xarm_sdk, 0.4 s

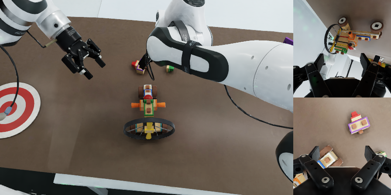R 555 61 145, 9 35 -93, 83 -54 -12, 86. L 436 224 220, -45 -68 -58, 89 -28 -36, 80. Camera -7 8 859, 49 6 -87, 10 -99 -1
right.set_servo_cartesian([554.9, 61.4, 145.0, -172.6, -19.9, 54.5])
right.set_gripper_position(839)
left.set_servo_cartesian([436.4, 224.4, 219.9, -148.3, 47.1, 96.9])
left.set_gripper_position(779)

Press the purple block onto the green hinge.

right.set_servo_cartesian([599.6, 74.8, 110.8, -175.8, -28.0, 69.0])
right.set_gripper_position(841)
left.set_servo_cartesian([436.4, 224.4, 219.7, -148.5, 47.1, 96.8])
left.set_gripper_position(777)
